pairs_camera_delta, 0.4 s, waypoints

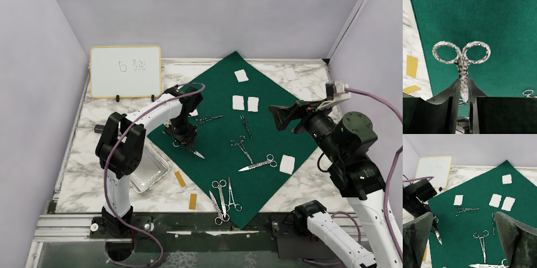R 230 -76 717, -41 -76 50, 88 -19 44, 88. L -49 46 993, -3 53 85, 60 -67 44, 12. Camera 946, 1 -49 -87

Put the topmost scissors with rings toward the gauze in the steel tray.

R: position x=+0 y=+0 z=+0 | L: position x=-1 y=-13 z=-28 rotation rx=+1.8 ry=+1.1 rz=-0.6 grip=-12
